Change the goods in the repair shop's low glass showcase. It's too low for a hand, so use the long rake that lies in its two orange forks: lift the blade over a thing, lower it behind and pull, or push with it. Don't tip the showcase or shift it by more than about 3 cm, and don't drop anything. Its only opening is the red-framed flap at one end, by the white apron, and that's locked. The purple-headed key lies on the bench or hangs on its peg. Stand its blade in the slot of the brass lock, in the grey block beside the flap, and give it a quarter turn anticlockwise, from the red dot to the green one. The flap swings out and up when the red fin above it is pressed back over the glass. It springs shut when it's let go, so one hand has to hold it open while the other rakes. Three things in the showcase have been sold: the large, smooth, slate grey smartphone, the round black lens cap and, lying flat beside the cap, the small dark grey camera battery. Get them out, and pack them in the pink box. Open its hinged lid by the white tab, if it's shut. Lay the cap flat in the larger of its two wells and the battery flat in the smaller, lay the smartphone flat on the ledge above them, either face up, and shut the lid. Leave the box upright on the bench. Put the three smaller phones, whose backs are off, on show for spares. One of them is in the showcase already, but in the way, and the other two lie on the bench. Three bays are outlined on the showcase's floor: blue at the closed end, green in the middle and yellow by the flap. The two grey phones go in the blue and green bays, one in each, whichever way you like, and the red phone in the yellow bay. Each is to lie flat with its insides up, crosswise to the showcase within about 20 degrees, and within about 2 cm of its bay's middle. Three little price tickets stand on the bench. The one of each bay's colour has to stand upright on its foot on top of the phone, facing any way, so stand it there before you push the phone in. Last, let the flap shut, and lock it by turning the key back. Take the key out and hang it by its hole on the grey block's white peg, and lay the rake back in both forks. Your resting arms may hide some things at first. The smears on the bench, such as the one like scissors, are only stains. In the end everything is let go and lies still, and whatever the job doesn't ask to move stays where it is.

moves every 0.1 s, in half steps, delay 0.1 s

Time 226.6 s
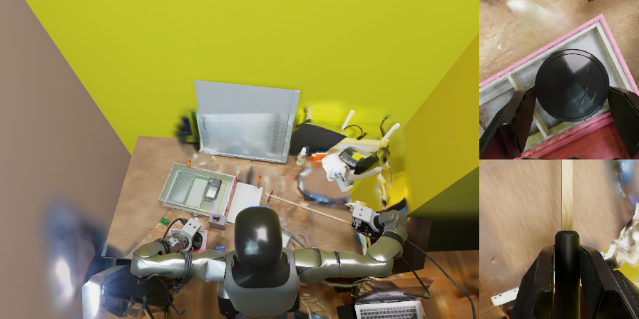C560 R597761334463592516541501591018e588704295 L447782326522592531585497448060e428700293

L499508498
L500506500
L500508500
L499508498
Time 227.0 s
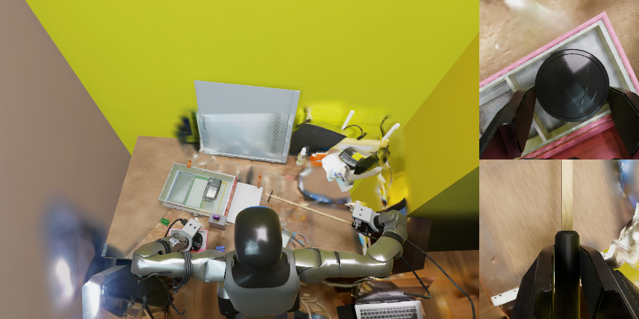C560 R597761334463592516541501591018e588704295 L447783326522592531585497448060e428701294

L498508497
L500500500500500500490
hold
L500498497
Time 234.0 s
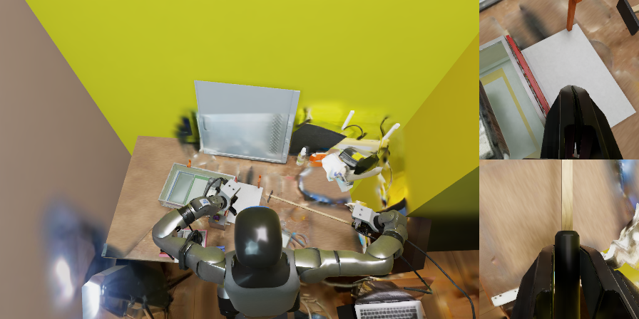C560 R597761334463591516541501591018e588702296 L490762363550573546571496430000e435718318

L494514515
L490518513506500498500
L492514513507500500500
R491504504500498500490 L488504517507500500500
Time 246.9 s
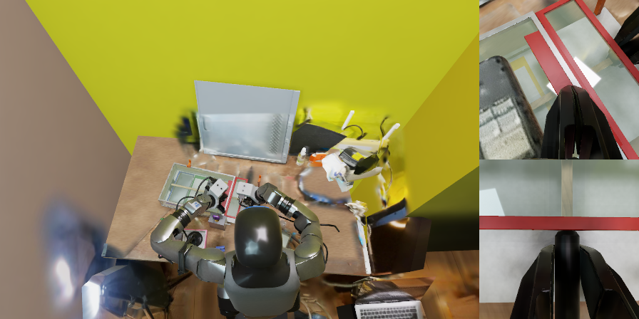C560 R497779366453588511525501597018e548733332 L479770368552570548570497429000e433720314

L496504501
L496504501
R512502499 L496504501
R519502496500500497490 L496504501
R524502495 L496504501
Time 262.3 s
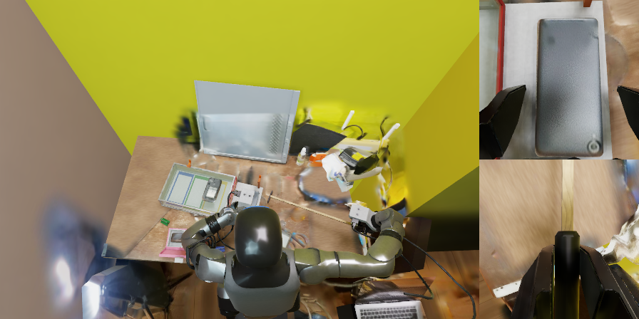C560 R597761334470595513541500591018e588701294 L501778361519580557596498472081e452742320

L500512503
L500514503
L501512502
L500512500e508514491
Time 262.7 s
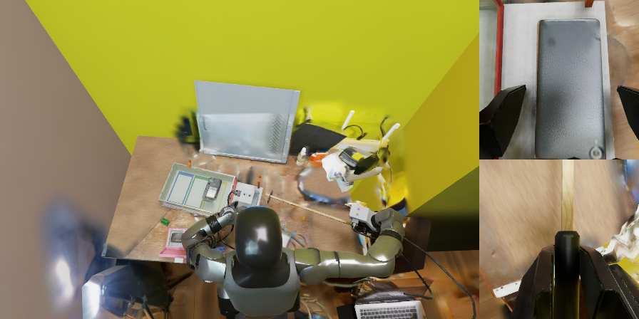C560 R597761334470595513541500591018e588701294 L501779362519580557596498472081e453742320

L499512498e510514490
L497512500
L495510504
L498514501
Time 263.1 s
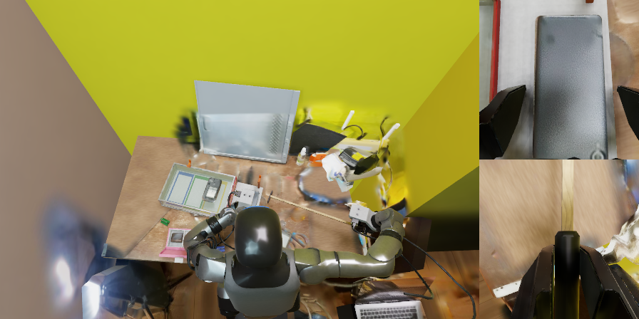C560 R597761334470595513541500591018e588701294 L501781362519580557596498472081e454744319

L499510498
L500510497
L500510497
L500514497
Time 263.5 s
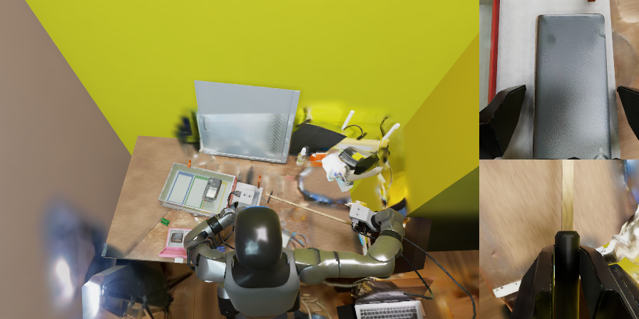C560 R597761334470595513541500591018e588701294 L501782363518580557596498472081e454744319

L499514496
L499514496
L500512497
L500512497
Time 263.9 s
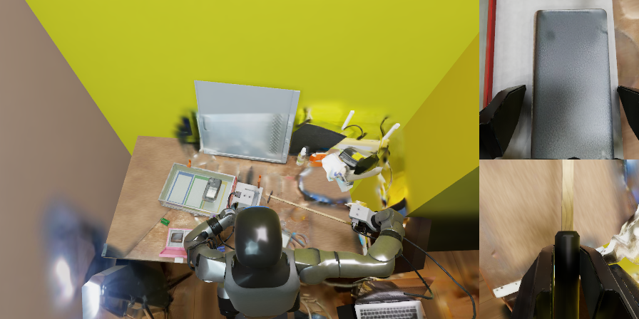C560 R597761334470595513541500591018e588701294 L501783363518580557596498472081e454745318

L500512497
L499516496
L500500500500500500500
L500500500
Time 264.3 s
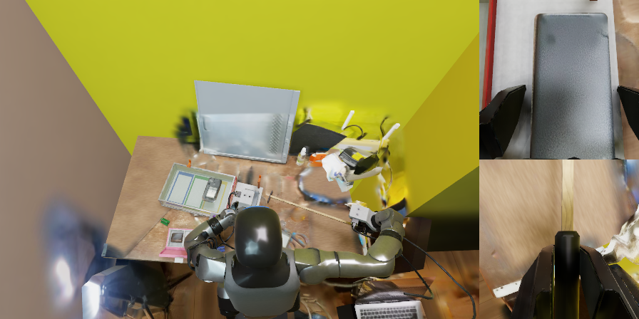C560 R597761334470595513541500591018e588701294 L501784363519579558596498472081e454745318

hold
hold
L500502497500500500460
L499502498500500500460
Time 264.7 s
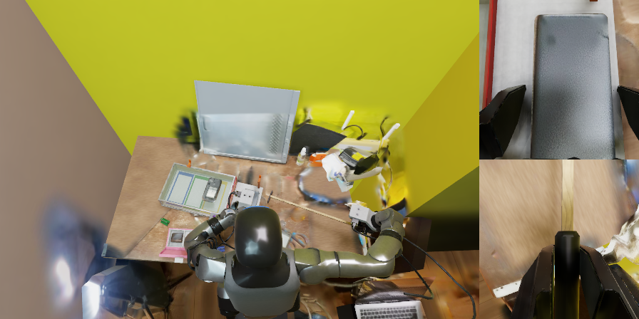C560 R597761334470595513541500591018e588701294 L501784364519579559596498472075e454745318

L499502498500500500460
L500502497500500500460
L500502497500500500460
L500502497500500500460
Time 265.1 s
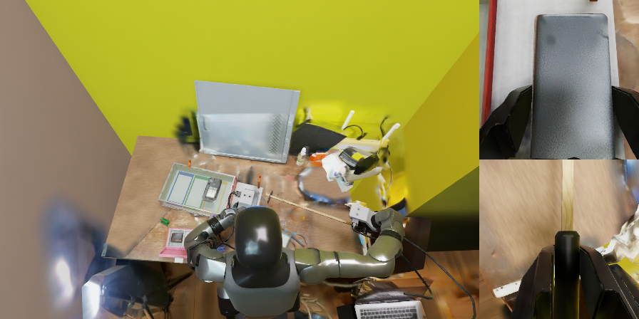C560 R597761334470595513541500591018e588701294 L501784364519579559596498472066e454745318

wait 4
L498458497
L496416495497504500490
L498380497510508493490
L499372498522512486490
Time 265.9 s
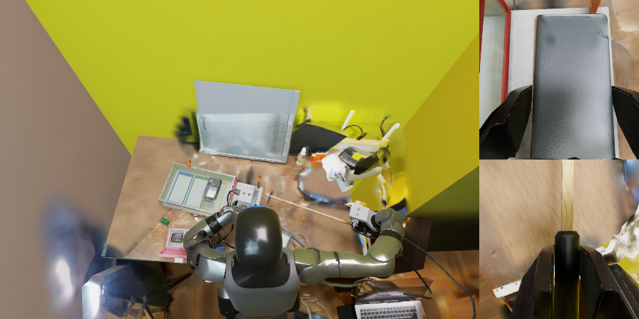C560 R597761334470595513541500591018e588701294 L500775363518578559596499472066e452743319

L490402493525518486490
L485424494524522489490e460480483
L481440492521524492490e459482476
L481444492521524492490
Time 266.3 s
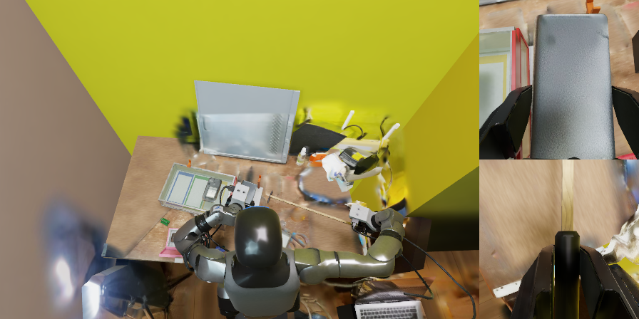C560 R597761334470595513541500591018e588701294 L497760362529569566592498462066e445738318

L476456495512524496490
L475470494503526500490
L481482494497520502490
L482486493494522502490
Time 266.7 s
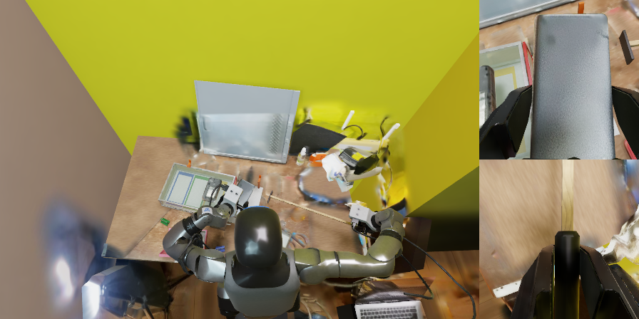C560 R597761334470595513541500591018e588701294 L492755360538565566587499450066e439733315

L480486493491522502490
L475488496494516502490
L475490496492512503490
L472492496492510506490
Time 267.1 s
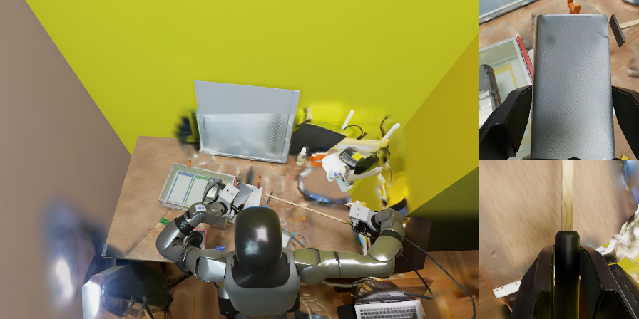C560 R597761334470595513541500591018e588701294 L489754357546570555578497438066e435728313

L464494495490508510490
L464492495489508508490
L470492497490506507490
L470492497494506505490
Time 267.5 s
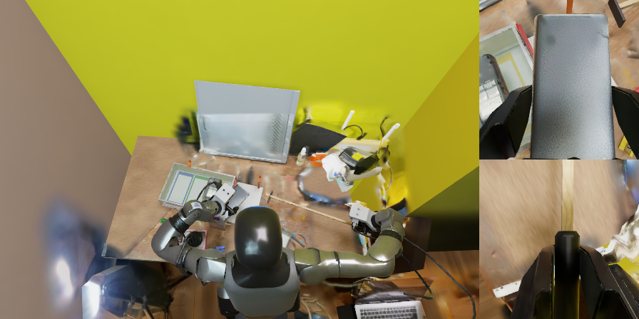C560 R597761334470595513541500591018e588701294 L484753355546576547574497432066e433724311

L469492496496508505490
L462492496499508506490
L462492496499510506490e484472475
L469492498501508504490e486472478
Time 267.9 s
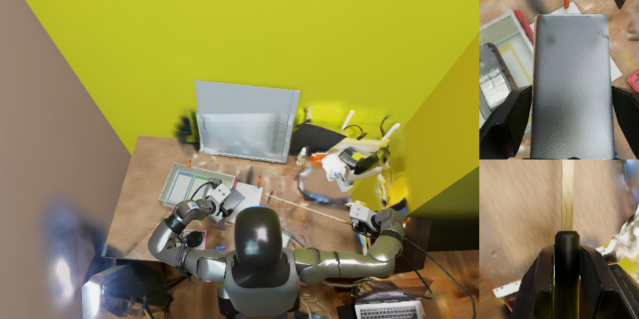C560 R597761334470595513541500591018e588701294 L479754352546579540569496428066e431721309

L473490500503510500490
L476492495500514497490
L466488501504516499490
L467484502509518498490
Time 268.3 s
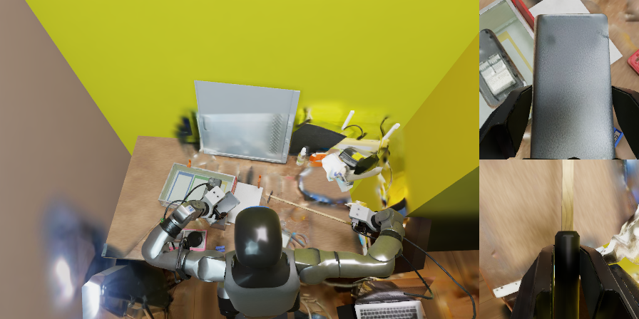C560 R597761334470595513541500591018e588701294 L474754350548581534563495423066e429717304

L475486506509514498490
L473482508509514498490
L473482508509516498490
L462486503507518500490
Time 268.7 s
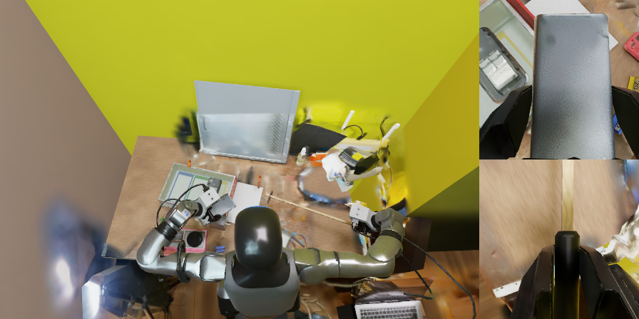C560 R597761334470595513541500591018e588701294 L469754347552581528554494416066e427712299

L466482505509518498490
L472480509510514500490
L473478510512516499490
L469480508510516500490
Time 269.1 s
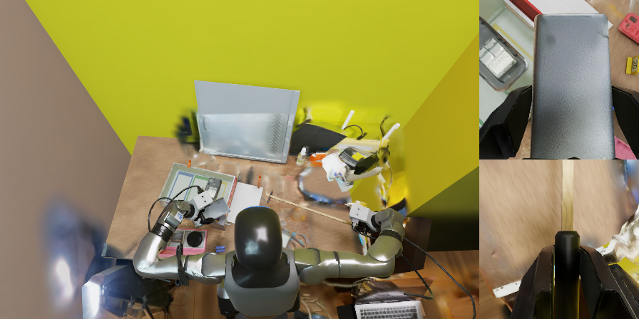C560 R597761334470595513541500591018e588701294 L464754345556580522545494411066e427708295

L462484506508518501490
L464482505508518501490
L468486504507514502490
L468488501507514502490
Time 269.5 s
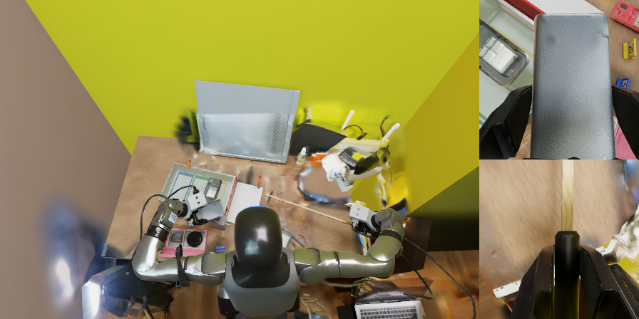C560 R597761334470595513541500591018e588701294 L459754344558579517534495406066e427709293

L466490501506516501490
L462490499506516501490
L462492496504518502490
L469494496503514500490
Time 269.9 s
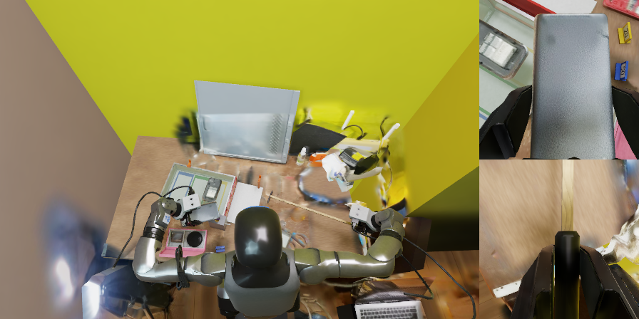C560 R597761334470595513541500591018e588701294 L454753343560580512524496403066e427710293

L468498497503514500490
L466504495503514500490
L462508493501514502490
L464508492501514502490
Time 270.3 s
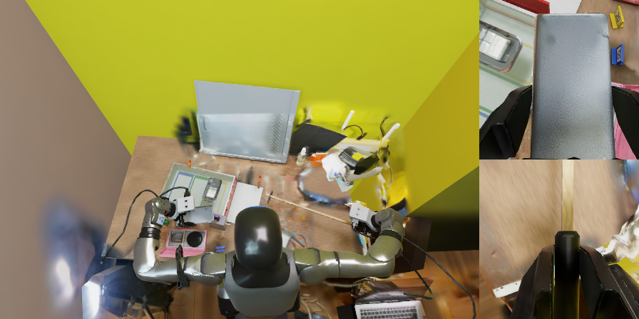C560 R597761334470595513541500591018e588701294 L450754341560579507515497401066e427711293

L467508492501514502490
L472514493501510502490
L476522495501506502490e500504510
L478526497500506500490e501502512
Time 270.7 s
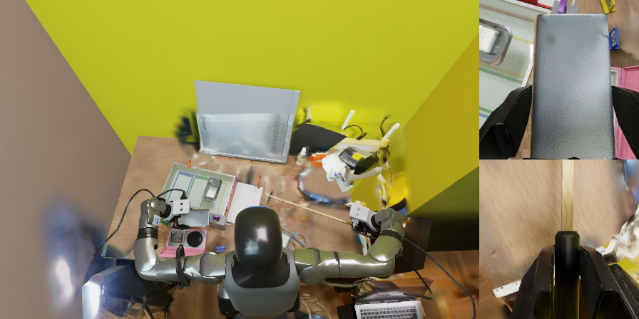C560 R597761334470595513541500591018e588701294 L445757339561580500504498400066e427715294

L479526498500504500490
L482526499502504499490
L481528494498504501490
L482524499
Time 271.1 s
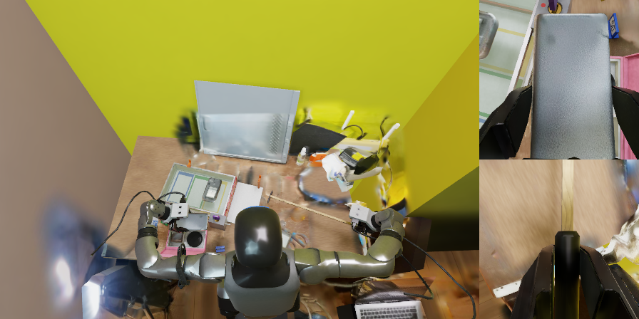C560 R597761334470595513541500591018e588701294 L443762339561579497499497400066e427717296

L483514500501500502490
L486512501
L488512504e500494510
L488514504501498502490e500492510
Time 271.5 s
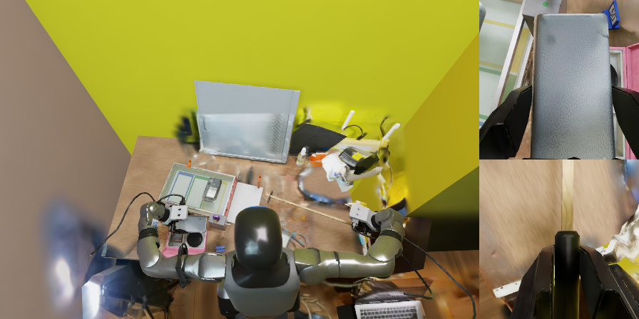C560 R597761334470595513541500591018e588701294 L442766338561579495496497400066e428720297

L490514503
L493514500
L492510503
L489508506504498502490
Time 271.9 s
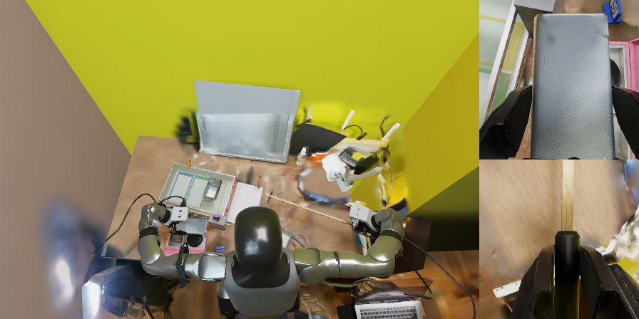C560 R597761334470595513541500591018e588701294 L442770337561579494495496400066e428721299

L489508506
L489506506
L489504506
L489504506e500492510
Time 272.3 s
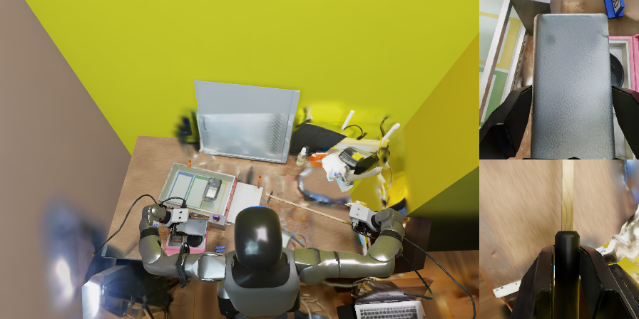C560 R597761334470595513541500591018e588701294 L441772337560580494494497400066e428722299

L489504506e500490510
L491502504
L491506502
L491504504
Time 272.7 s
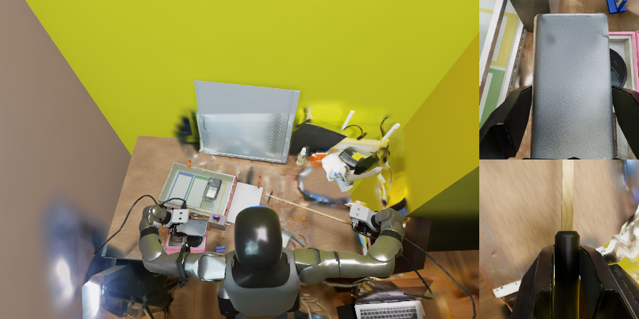C560 R597761334470595513541500591018e588701294 L441774337560580493493497400066e429722300

L492504506
L490504507
L490504507501498502490
L488502507
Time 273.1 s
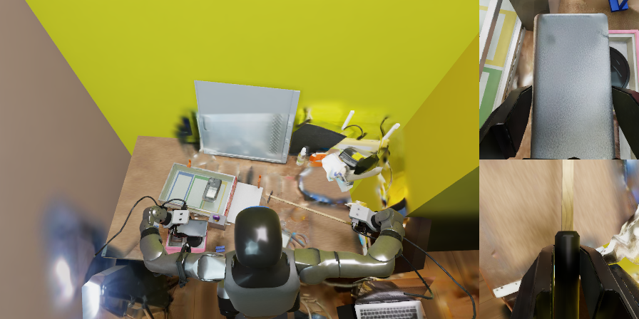C560 R597761334470595513541500591018e588701294 L441775337560580494494497400066e429723301

L488498504
L490496503e498488504
L491494504
L492494506503494500490
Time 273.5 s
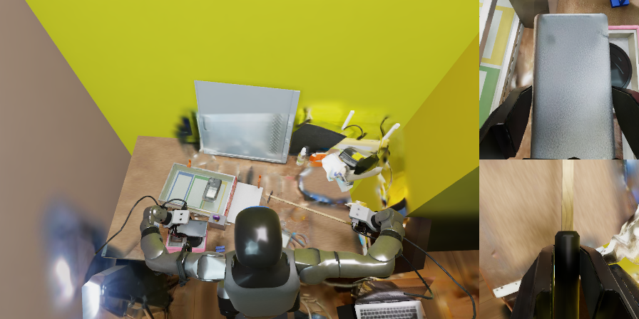C560 R597761334470595513541500591018e588701294 L441776337559580492492496400066e429723302

L491496504502494499490
L489494506503494500490
L489492506503494500490
L492492506503494500490
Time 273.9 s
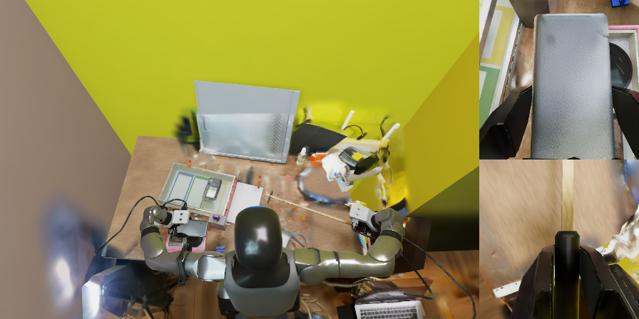C560 R597761334470595513541500591018e588701294 L441777337560580492492496400066e429723302

L492492506503494500490
L492492506503494500490
L489492506503494500490
L489492506502494499490
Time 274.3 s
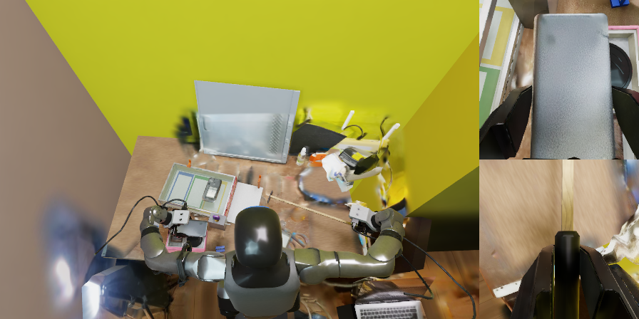C560 R597761334470595513541500591018e588701294 L441776337560580493492496400066e429723302

L490494507502494499490
L490494507503494500490
L492492506503494500490
L492492506503494500490
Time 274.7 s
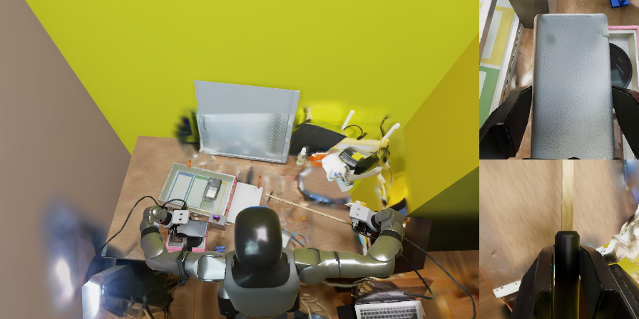C560 R597761334470595513541500591018e588701294 L441777337560580492492496400066e429723302

L492492506503494500490
L490492507503494500490
L490492507503494500490
L490492507503494500490
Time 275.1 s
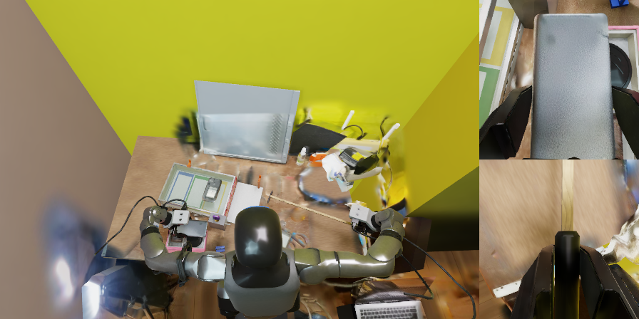C560 R597761334470595513541500591018e588701294 L441776337560580493492496400066e429723302

L490492507503494500490
L490492507503494500490
L490492507503494500490
L490492507503494500490
L490492507503494500490
L492494506
L495496504
L497498502
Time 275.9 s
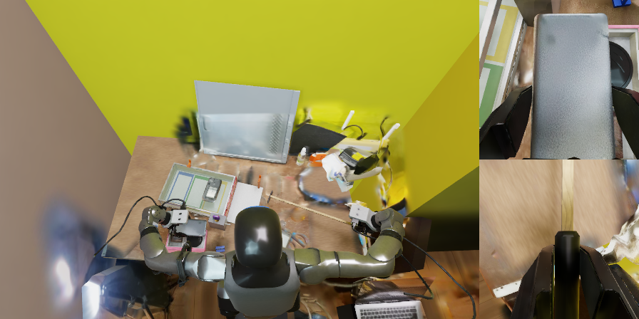C560 R597761334470595513541500591018e588701294 L440776338560580494494497400066e429722302

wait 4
L498500491
L498500484
L499502478
L504500482
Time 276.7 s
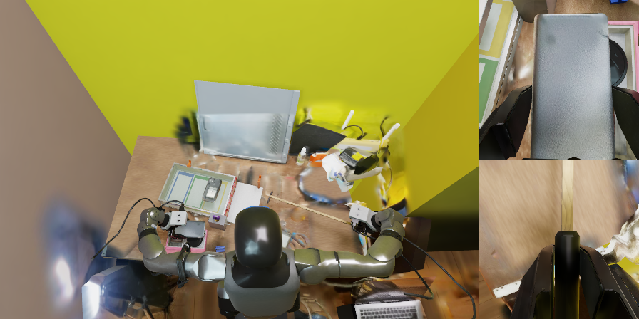C560 R597761334470595513541500591018e588701294 L439776336560580495495497400066e429722301

L501500482
L502500489502502499490
L501500492
L500502490
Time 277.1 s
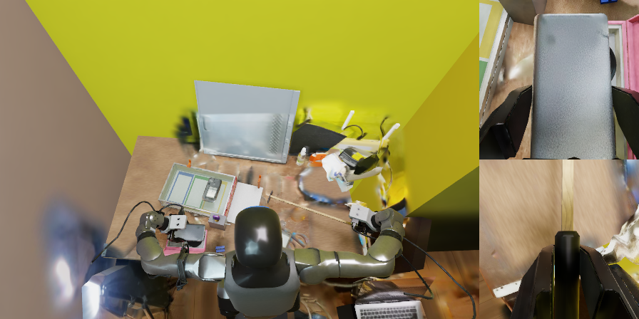C560 R597761334470595513541500591018e588701294 L439776333560580495495498400066e428720299

L499504486
L500502487500502500490
L502500489
L500502487
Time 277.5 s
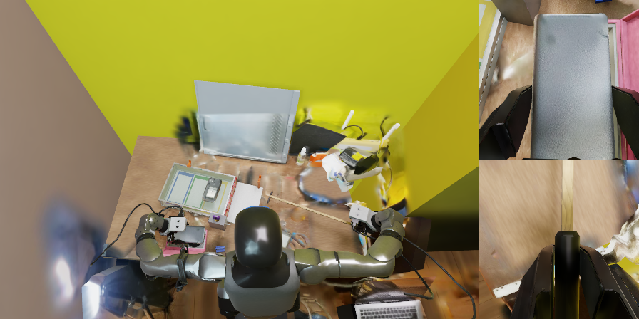C560 R597761334470595513541500591018e588701294 L439777331560580495494498400066e428719298

L500502487
L499502488
L500502490500502500490
L500502490
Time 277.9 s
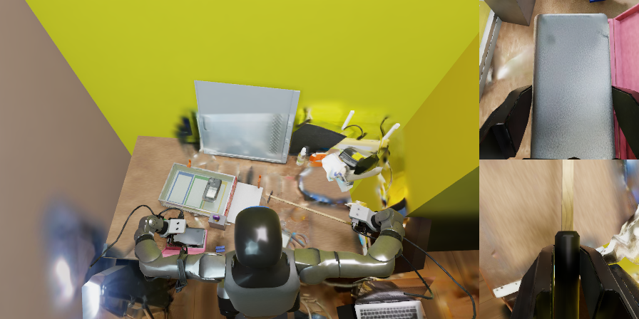C560 R597761334470595513541500591018e588701294 L438777329560580495494498400066e427719297

L500502490
L500506493
L501508494
L501512494
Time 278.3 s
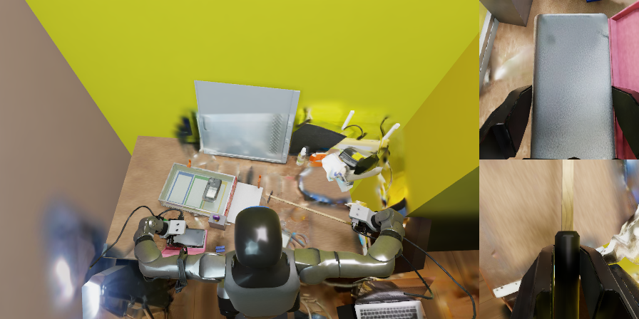C560 R597761334470595513541500591018e588701294 L439777329560580495493499400066e427718296

L497514492
L497512492
L498508494
L500506493
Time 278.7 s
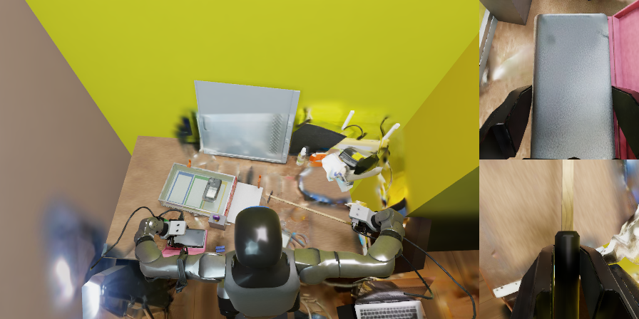C560 R597761334470595513541500591018e588701294 L439778329560580495494499400066e428720296

L500506493
L501504494
L501504494
L500504493
L498504494
L498504494
L500504493
L501504494
L501504494
L498504494
L498504494
L500504493
L501504494
L500504493
L498504494
L498504494
L500504493
L500504493
L500504493
L498504494
L498504494
L498504494
L500504493
L501506492498502501490
L502510489497504502490
L502510486497506502490
L502510486496506501490
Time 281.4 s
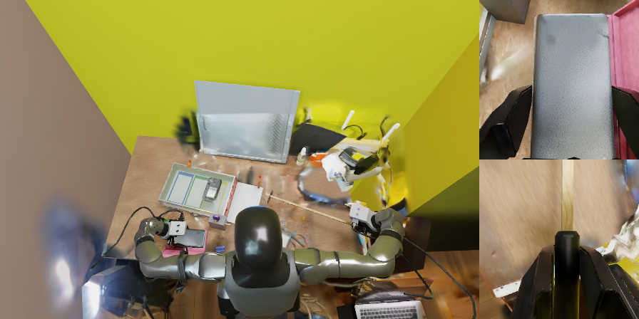C560 R597761334470595513541500591018e588701294 L439779328560580495493499400066e428720296

L503506490
L501506492
L497504492
L498504494
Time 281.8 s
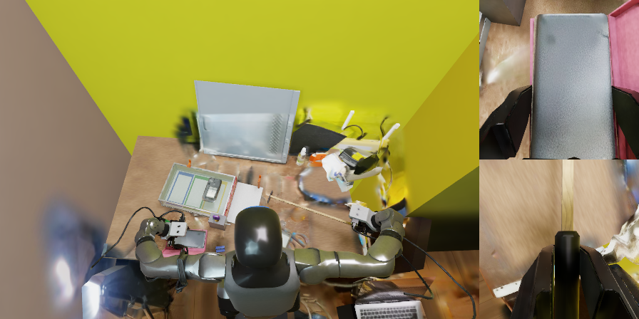C560 R597761334470595513541500591018e588701294 L439779328560580494491499400066e428720296

L500504493
L501504494
L501504494
L500504493
L500504493
L500504493
L500504493
L500504493
L500504493
L501504494
L501504494
L501504494
L498504494
L498504494
L501504494
L501504494
L501504494
L499504496
L499504496
L498504494
L499504496
L499504496498496501490
L498504497498494501490
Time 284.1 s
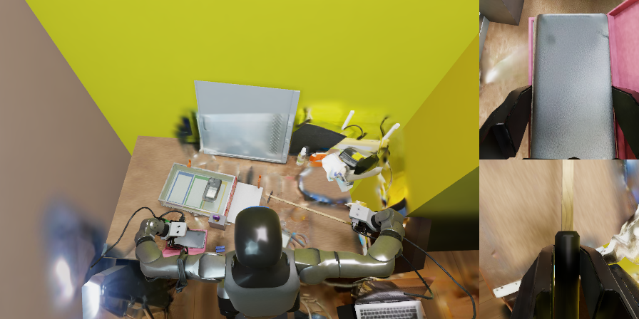C560 R597761334470595513541500591018e588701294 L439779327560580493491498400066e428720296

L498504497497494502490
hold
hold
L499502496
